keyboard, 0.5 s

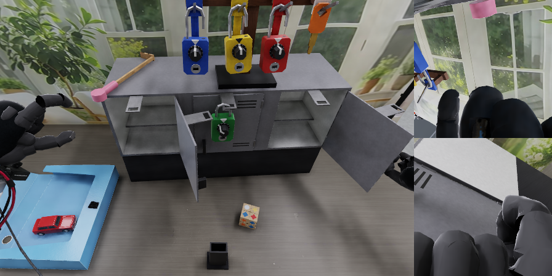R 491 465 415, 9 24 97, 99 3 -10, 0, tips -17 -151 191, -13 -144 183, -16 -120 109, -5 -119 103, 9 -115 89. L -270 295 362, 70 43 58, 1 -81 59, 42, tips -42 147 179, -25 190 179, -9 140 101, 4 137 77, 16 137 66. Camera 697, 0 69 73, 100 0 0

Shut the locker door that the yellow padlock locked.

R> a58 r3 s11 i1 q1 l2 L> r4 s1 e4 j14 z2
